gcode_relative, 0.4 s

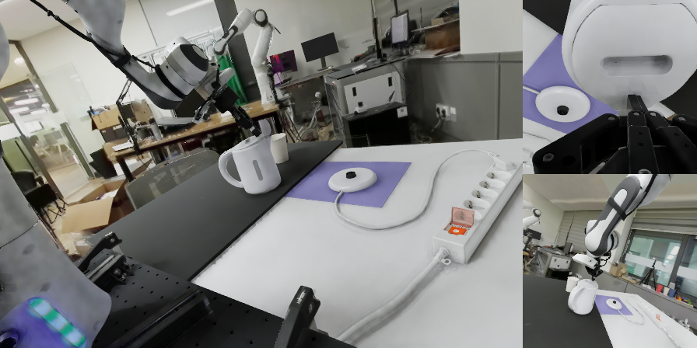R 661 153 199, 29 -34 -90, 79 61 2, 0. Camera 5 -420 382, 69 64 -35, 57 -77 -28

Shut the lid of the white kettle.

G91 G1 X1.1 Y-1.3 Z-5.8 A1.0 B0.2 C-1.0 S0.2
